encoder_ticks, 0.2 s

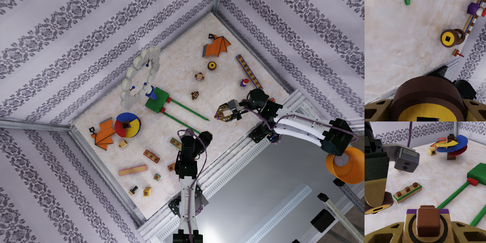R joints 14 56 19 19 -52 -9, 233 -108 176, 36 91 -20, 92 -39 -10, 31. L joints -40 78 44 -13 39 -73, 184 2 132, -3 -81 -59, 29 -57 77, 51. Camera 259 98 950, 9 -6 -99, -65 -76 -1
2207,2689,2265,2266,1456,1949,31,1597,2938,2544,1897,2490,1223,51

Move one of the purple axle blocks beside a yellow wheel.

2162,2670,2322,2026,1577,1853,0,1550,2981,2602,1739,2363,1287,11
